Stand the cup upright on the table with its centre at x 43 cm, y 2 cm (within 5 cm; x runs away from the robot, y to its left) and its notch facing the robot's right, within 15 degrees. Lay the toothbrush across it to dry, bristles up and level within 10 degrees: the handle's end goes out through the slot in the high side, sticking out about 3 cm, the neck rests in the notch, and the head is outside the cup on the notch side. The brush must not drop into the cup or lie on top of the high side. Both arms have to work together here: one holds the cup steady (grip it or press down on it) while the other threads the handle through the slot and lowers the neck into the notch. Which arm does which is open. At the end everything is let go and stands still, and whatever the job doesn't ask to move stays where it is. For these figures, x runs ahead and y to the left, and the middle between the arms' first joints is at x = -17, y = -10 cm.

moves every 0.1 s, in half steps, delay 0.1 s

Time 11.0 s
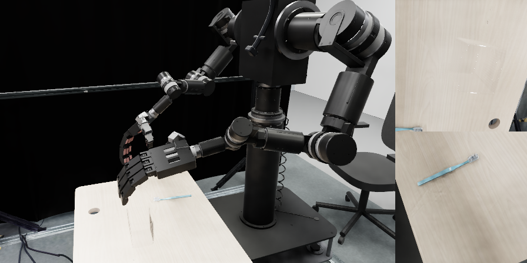C520 R440642589471547416483584552117e513582672 L462626495427516567545437564117e603594483

R521504485497492495500 L504500509507504495500
R514504490498494498500 L503500505
R514504490498496500500 L501500504503502496500
R519504485496494497500 L505502507505502493500
R521506483497492495500 L504502509507502493500
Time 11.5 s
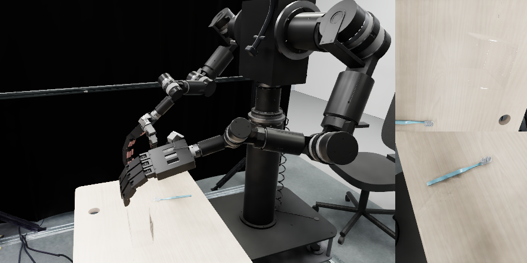C520 R445643585478545414482585549117e514583672 L464627497430516570544432559117e602593478

R521506485496492497500 L504502509507504495500
R521506485496492497500 L505502507507504493500
R521506485498492498500 L505502507507504493500
R514502490 L503500505
R514502490498496498500 L503502505505502497500
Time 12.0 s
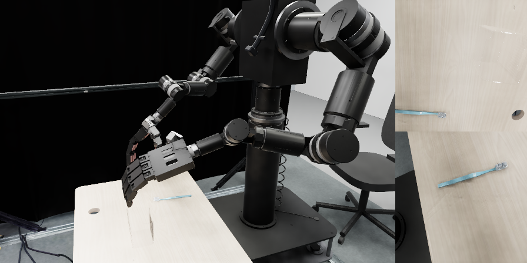C520 R450645581485544411480587546117e515583672 L465627500434515573542426553117e600591472

R521506485496492497500e493500507 L504502509507502493500
R521506483496492497500e493500507 L504502509507502493500
R519506487498492498500 L504502509505504495500
R519504487498492498500 L505502507505504495500
R517504487498494498500 L505502505505502495500
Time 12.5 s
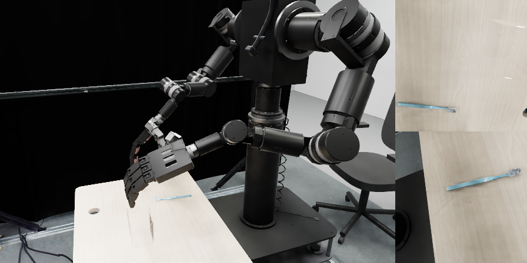C520 R455646578493542409479588542117e515584673 L466628502436514576539421547117e598590469

R516504489498496498500 L505502505505502495500
R514504490498496498500 L503500507505502497500
R512504490498494498500 L501502504505502497500
R512502492 L503502505
R511502494498496500500 L504500503503502496500
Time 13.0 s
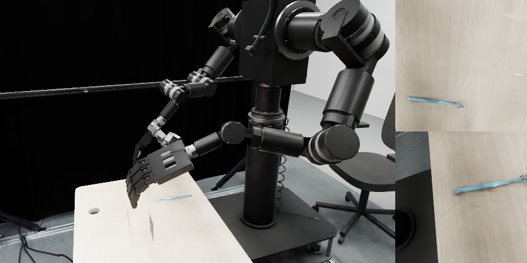C520 R459647575498540409479589540117e516584673 L467629504439513578537417543117e597589466

R511504494 L503502505
R509502494498498498500 L502500502502500498500
R507502493 L502500502505500497500
R505502495500498500500 L502502502
R507500495500496500500 L502502502500502498500
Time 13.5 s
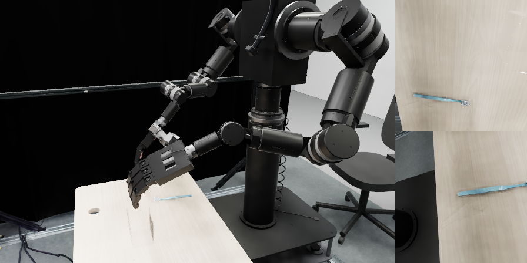C520 R461648573501539408479590538117e516584673 L468629505440512579535415540117e596588465

R507500495
R505502497498498500500 L500500500502500498500
R505502497e489500506 L502500502
R504502499e489498504
R502502498500498500500 L502500502502502498500
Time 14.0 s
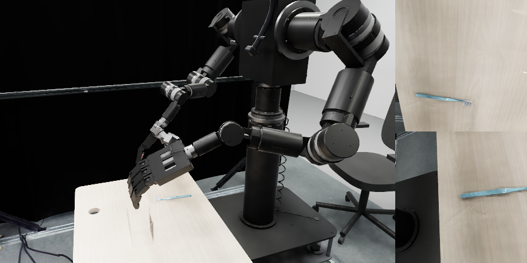C520 R463648572503538408479590537117e515584673 L468629505440512579534414539117e596588464

R503502496 L502500502
R502500498 L500500502
R505500497500498498500 L502502502502500498500
R505502497 L502502502
R503500496 L502500502
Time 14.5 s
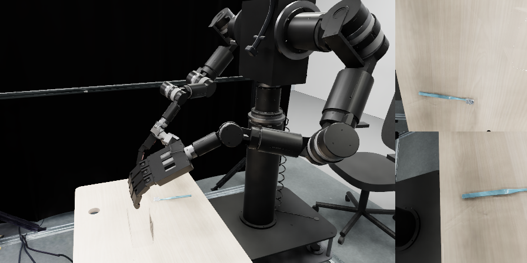C520 R464648571505538408479591537117e515584673 L469629506441512580533413537117e595587464

R505500497498498500500 L502500502502502498500
R504502499
R502502498 L500500500502500498500
L502500502
hold
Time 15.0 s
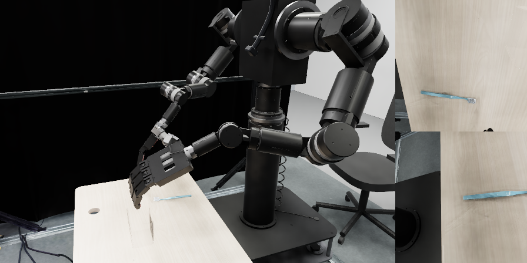C520 R465648571506537407479591536117e515584673 L469629506442511581533413536117e595587463

hold
hold
hold
hold
hold
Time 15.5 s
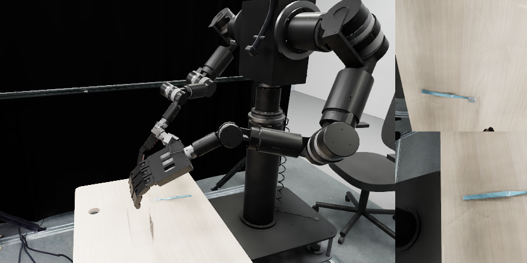C520 R465648570506537407479591536117e515584673 L469629506442511581533413536117e595587463

R512502492498496498500 L501502504503502496500
R521504485498492498500 L504502509505502493500
R521506485498492498500 L505502507507502495500
R519506483496492497500 L504502509507504495500
R519504483496492497500 L504502509505502493500
R521504485496492497500 L503502507505502495500
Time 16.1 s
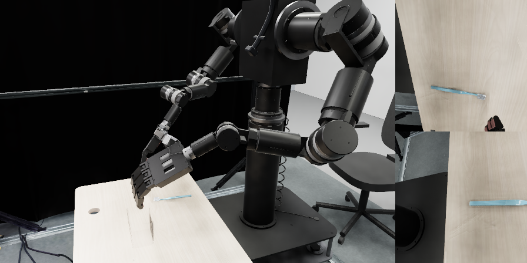C520 R470649567513535407478592532117e515583672 L470630509444510583529409530117e593586461

R521506485496492497500 L503502509507504495500
R519506487498494498500 L503502507505502495500
R519504487498494498500 L501506504503500496500
R521504483498492498500 L501512504502502498500
R521506483496492497500 L501516504502502498500
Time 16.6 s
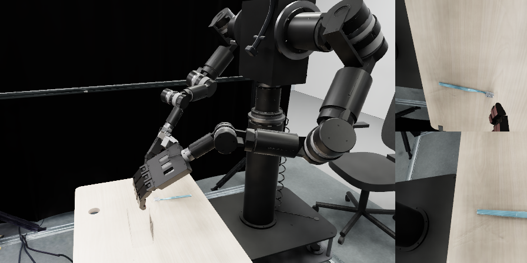C520 R475651563521532408478594528117e516583671 L471631510447509584525407526117e591585460

R519504483497492495500 L502516502505500497500
R521506485499494496500 L503514505
R521504483496494497500 L501514504502502498500
R521506483496492497500e491494496 L501516504
R514504488498494498500e489494496 L502512502
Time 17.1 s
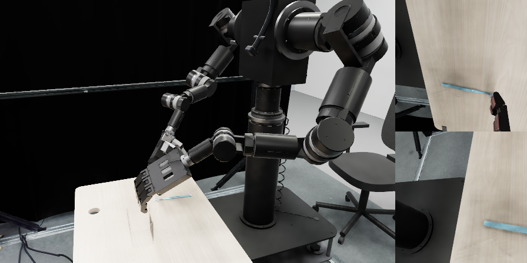C520 R481652558528529408480595524117e516582668 L472636511448507585524406523117e591585460

R505506497 L502516502
R504510499 L500524500
R504512499500498500500 L500528500
R504512499 L502528502
R504512499 L502526502
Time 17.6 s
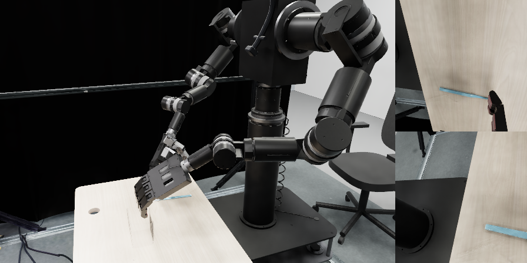C520 R483655557531528409479595523117e515581668 L472641511448507585524406523117e591585461

R504512499498498500500 L500528500
R502508500 L500518500
R499512504 L510512502500496498500
R499518504 L520512502500492498500
R499518504 L526514503502492500500
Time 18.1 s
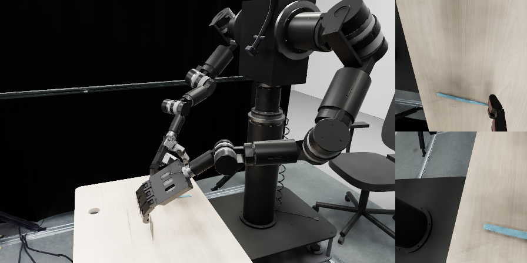C520 R483658557532527409479595521117e515581667 L473647511446508584523405523117e592587463

R499518504 L526514503502492500500
R500514502 L518512501500492498500
R499504508 L520506504500492500500
R498500512 L525500507500488500500
R496502513e489504516 L530502505500486500500
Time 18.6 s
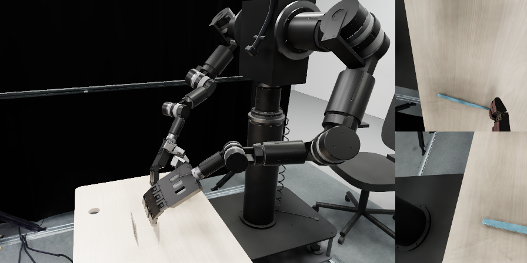C520 R483661558532527409479595522117e515581668 L479649512439507579520405525117e601591469

R495500515e487504516 L529500507500488500500
R495500515 L529502507500488500500
R496502520 L523500510500486500500
R497502526500502498500 L520500512500486498500
R497500528500504498500 L518500513502488500500
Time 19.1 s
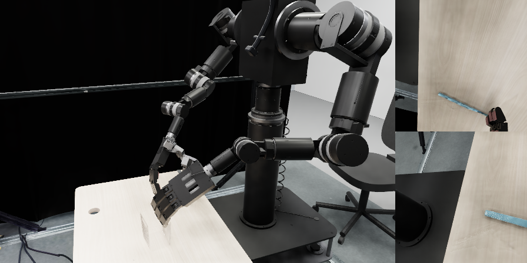C520 R482661563532527409480595522117e514583673 L486649513429508570517405528117e612595480

R495500528 L518502511500488500500
R495502528500504500500 L518500511500486500500
R497500518 L512500510502492500500
R499500518 L510502510500492500500
R498500524500502500500 L508500512500488500500
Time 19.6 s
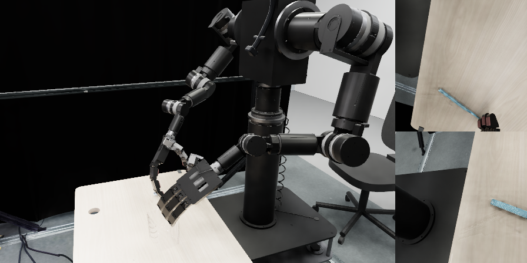C520 R481661569529527408481596522117e515586680 L490650515422507562514405529117e618596492

R497502528500504500500 L511500516500488500500
R497502530 L512498514500486500500
R497502530500504500500 L511500516500486500500
R497500518 L508500512500492500500
R497500518 L506500513502492498500
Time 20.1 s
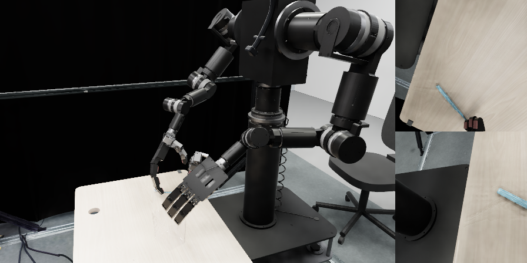C520 R481661576526527407481596523117e516589687 L492649519415507552511405531117e622596505

R496500524500502500500 L503500515500488500500
R497502528502504500500 L503500519500488500500
R497500528 L505500519500486500500
R495500528500504500500 L505500517500486500500
R497502518 L503500515502492500500
